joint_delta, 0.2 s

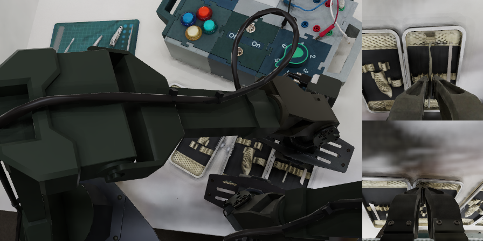R joints 87 23 44 -42 29 -41, 76 -2 16, 29 1 -96, 21 97 8, 0. L joints -69 28 19 -3 45 -45, 126 -75 44, -7 3 -100, -39 -92 0, 2. Camera -4 -1 712, 28 19 -94, 5 -98 -18

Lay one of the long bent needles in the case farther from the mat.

R502502501504502496500 L487517484499497486498
